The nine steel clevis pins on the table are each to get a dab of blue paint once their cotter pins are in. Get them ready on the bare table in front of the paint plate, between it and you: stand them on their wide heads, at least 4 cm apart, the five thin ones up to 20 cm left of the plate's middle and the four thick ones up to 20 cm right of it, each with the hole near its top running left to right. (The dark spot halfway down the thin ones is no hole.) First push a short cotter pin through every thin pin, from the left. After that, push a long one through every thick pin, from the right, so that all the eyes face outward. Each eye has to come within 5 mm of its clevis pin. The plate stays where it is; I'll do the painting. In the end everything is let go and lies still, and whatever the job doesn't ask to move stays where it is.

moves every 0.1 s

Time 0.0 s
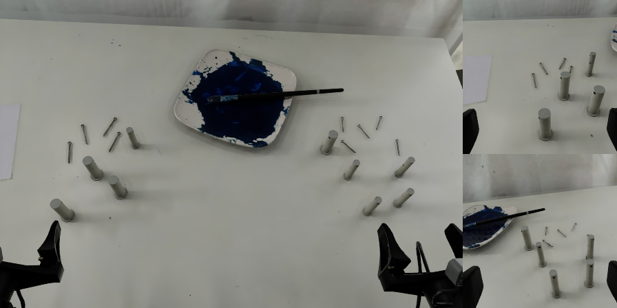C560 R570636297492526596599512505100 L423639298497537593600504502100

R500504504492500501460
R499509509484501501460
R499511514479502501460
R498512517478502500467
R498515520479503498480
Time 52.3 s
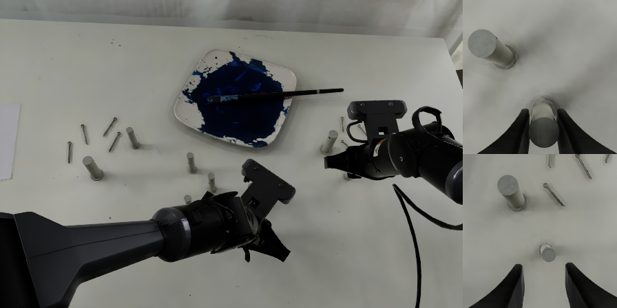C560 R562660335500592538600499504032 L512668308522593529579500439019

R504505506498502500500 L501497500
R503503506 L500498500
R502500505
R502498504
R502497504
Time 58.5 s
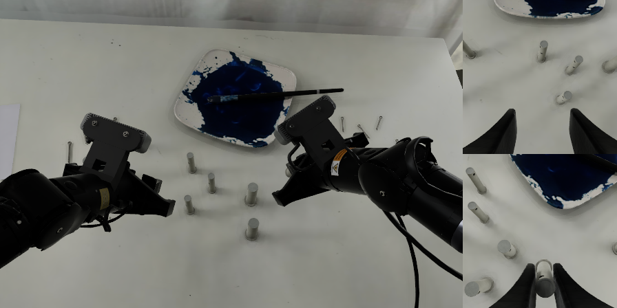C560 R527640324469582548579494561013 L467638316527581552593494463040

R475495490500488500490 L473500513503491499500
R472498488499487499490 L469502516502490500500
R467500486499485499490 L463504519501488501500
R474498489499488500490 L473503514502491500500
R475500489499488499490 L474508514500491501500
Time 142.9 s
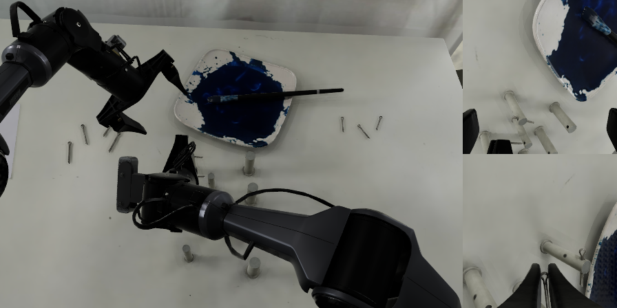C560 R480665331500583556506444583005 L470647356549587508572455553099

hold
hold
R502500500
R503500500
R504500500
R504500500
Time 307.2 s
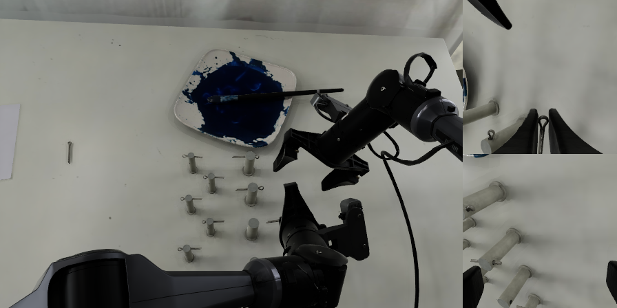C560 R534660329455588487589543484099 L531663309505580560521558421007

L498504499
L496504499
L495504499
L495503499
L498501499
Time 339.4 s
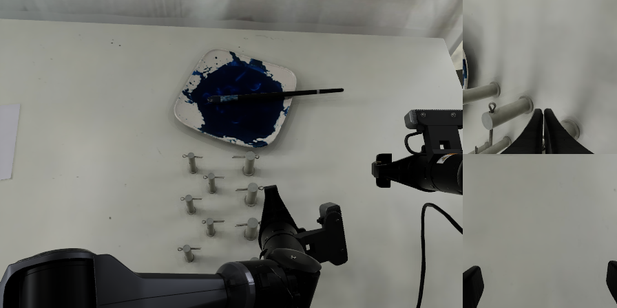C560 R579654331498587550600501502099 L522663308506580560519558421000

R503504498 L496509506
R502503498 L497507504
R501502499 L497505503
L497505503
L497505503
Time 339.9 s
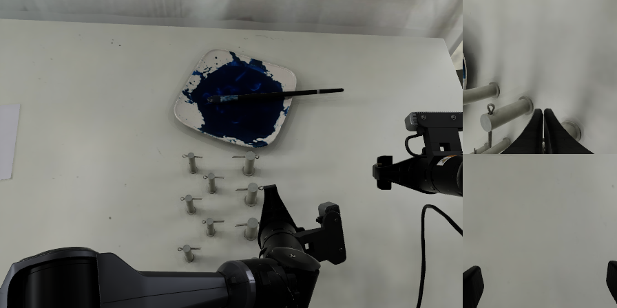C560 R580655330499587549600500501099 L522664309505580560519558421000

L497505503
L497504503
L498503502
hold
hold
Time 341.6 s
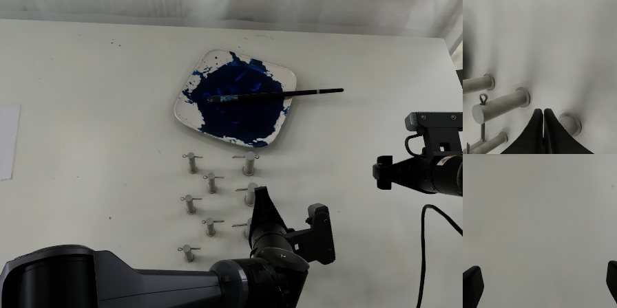C560 R580655330499587549600501501099 L518667309504580560518558421000

L500495500
L501496500
L501497500
hold
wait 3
L496487496499497498500
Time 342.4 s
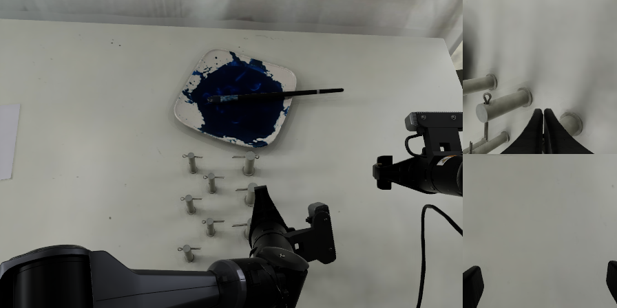C560 R580655330499587549600500501099 L519665309505580560519558421000

L492474493498495496500
L479473496496491493500
L466480501494489492500
L464489505494489494500
L464494507493487492540
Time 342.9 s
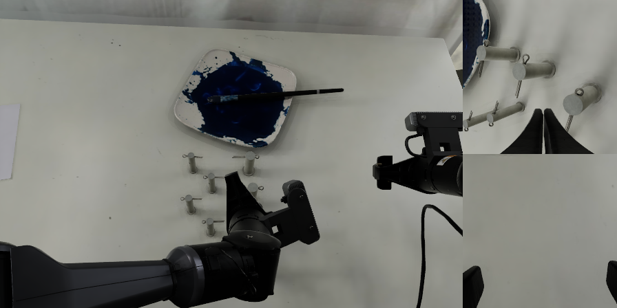C560 R580655330499587549600500501099 L508655310505582557535552422007

L464495508493486490540
L471497506494489491526
L470498507494488490507
L467499508494486489500
L474500506495488491500
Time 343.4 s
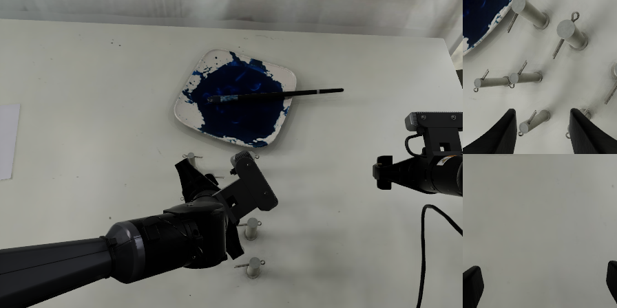C560 R580655330499587549600500501099 L494652315505585552555542427040

L473500506496487490500
L470500508496485489500
L478500505497488491500
L475501506497487491500
L471501507497485489500
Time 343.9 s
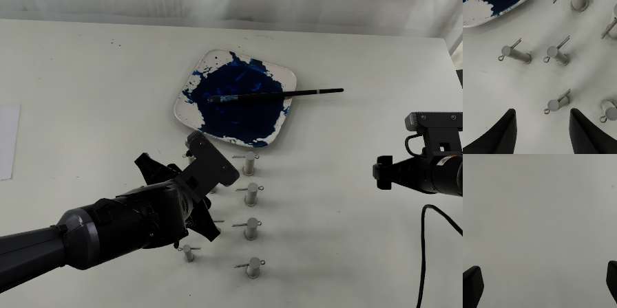C560 R580655330499587549600500501099 L482651318505586550572532438040

L465502510497482487500
L464502510497480487500
L465502510498480487500
L466502510498479488500
L466504511498479488500
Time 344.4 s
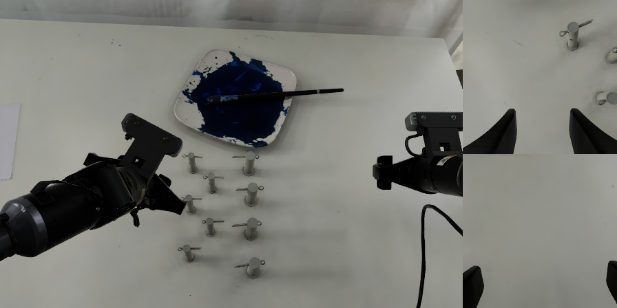C560 R580655330499587549600500501099 L465651323503587549590518461040

L467504511499479488500
L469506510499481489500
L474506508500483490500
L479505507500486492500
L489503504500491494500
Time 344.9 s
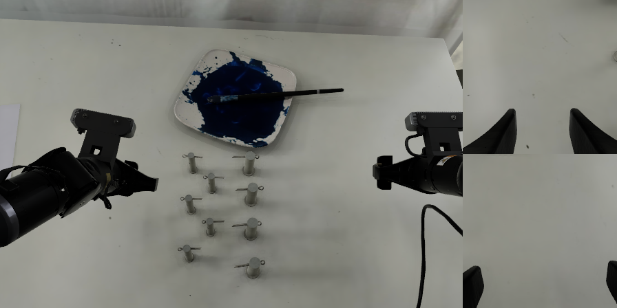C560 R580655330499587549600500501099 L453652327501587549598508484040

L492504504500493495500
L492505504500493495500
L491506504499493495500
L493506503499494496500
L494506502499495497500
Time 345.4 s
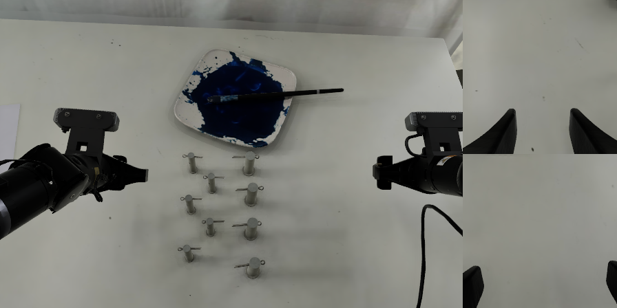C560 R580655330499587549600500501099 L448653328500587549600503495040

L495507502499495497500
L494508502499495497500
L495508502498495497500
L497507501498497498500
L500506501
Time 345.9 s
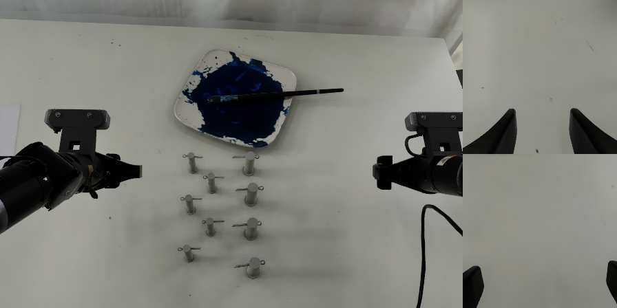C560 R580655330499587549600500501099 L445654329499587549600501500040

L502505501
L502505501
L502504501
L502504501
L502503501
L501502501
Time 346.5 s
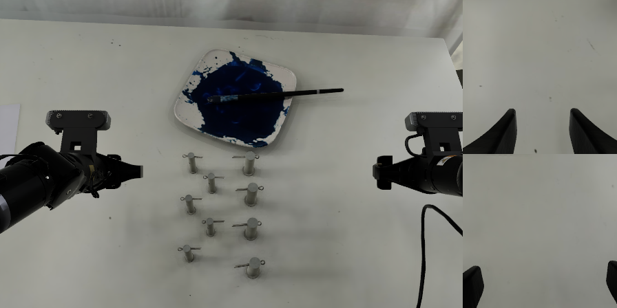C560 R580655330499587549600500501099 L446655329499588548600500501040

hold
hold
hold
hold
hold
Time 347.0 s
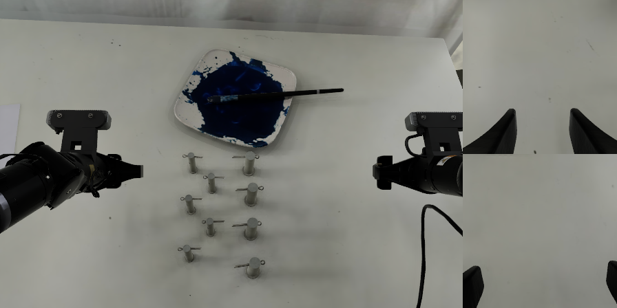C560 R580655330499587549600500501099 L446655329500588548600500501040

hold
hold
hold
hold
hold
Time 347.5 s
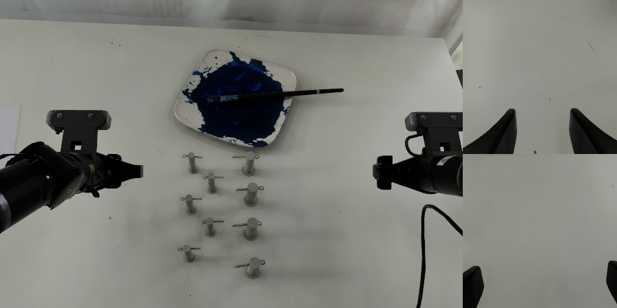C560 R580655330499587549600500501099 L446655329500588548600500501040

hold
hold
hold
hold
hold
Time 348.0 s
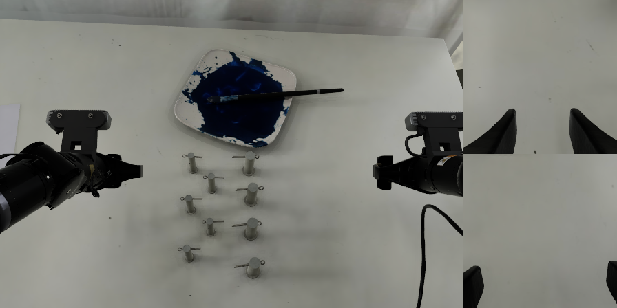C560 R580655330499587549600500501099 L446655329500588548600500501040

done
